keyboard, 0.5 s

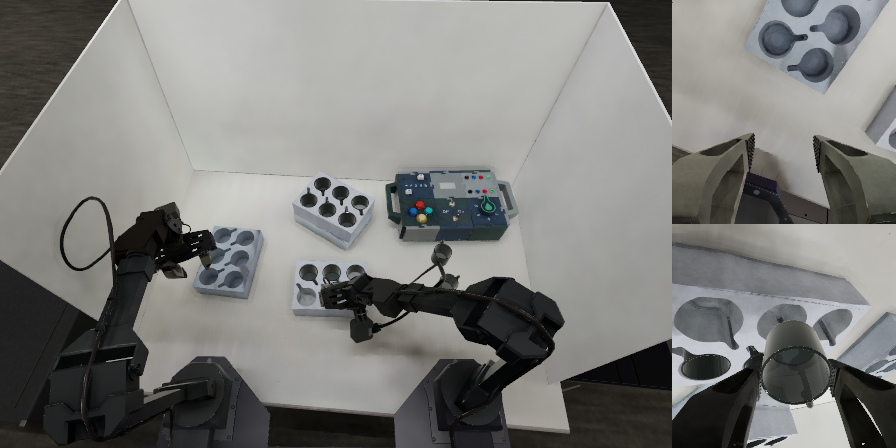R -19 905 352, -41 85 32, -90 -30 -32, 47. L -349 788 365, 1 100 1, 92 -1 39, 46. Camera 1030, -2 85 53, 100 2 0

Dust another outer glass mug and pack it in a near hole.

R> d1 f8 w2 k2 l2 x11
